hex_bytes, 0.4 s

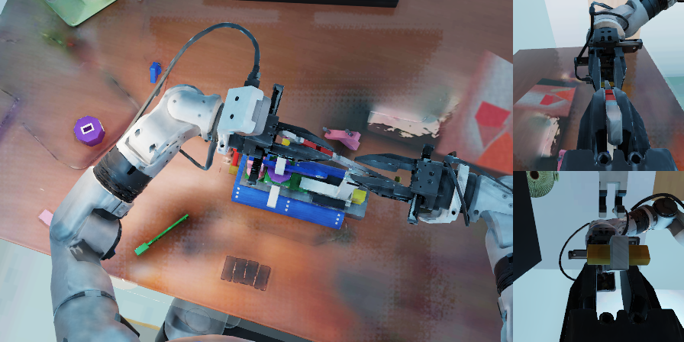R 129 758 178, -95 17 27, -27 0 -96, 19. L 79 729 193, 96 3 -27, -27 0 -96, 6. Camera 961, 0 97 23, 100 0 0

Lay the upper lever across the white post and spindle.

800800800800800800C488C281088E811406816FFF
